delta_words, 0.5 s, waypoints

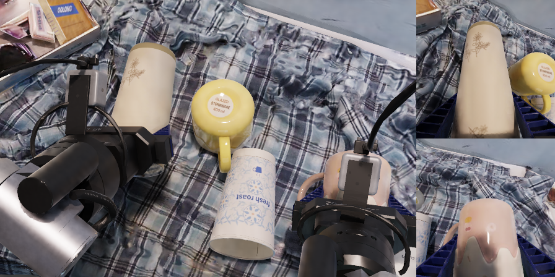R 192 800 218, 22 69 70, 98 -13 -17, 83. L -94 799 309, 28 71 65, 95 -28 -11, 79. Camera 871, 0 94 35, 100 0 0

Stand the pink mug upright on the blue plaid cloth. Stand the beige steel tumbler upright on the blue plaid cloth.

R right 2 up 7 away 2 tipnear 1 cw 15 tipleft 15 close 22 L left 31 up 33 near 32 tipnear 19 ccw 2 tipright 5 close 23
